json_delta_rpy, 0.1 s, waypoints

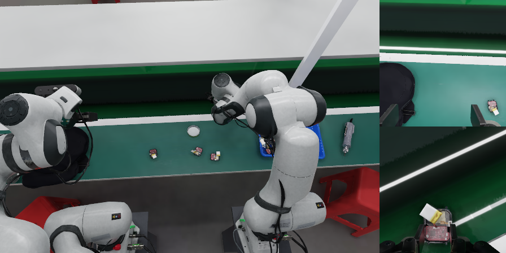R 626 -213 15, 27 -13 -96, -43 -90 0, 35. L 347 371 386, 46 2 -89, 4 -100 0, 90. Camera -99 6 1113, 48 -3 -88, -6 -100 1

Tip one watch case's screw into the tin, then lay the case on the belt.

{"right": {"rotation": {"roll": 0.0, "pitch": -0.3, "yaw": -0.2}, "grip": 0.22}}
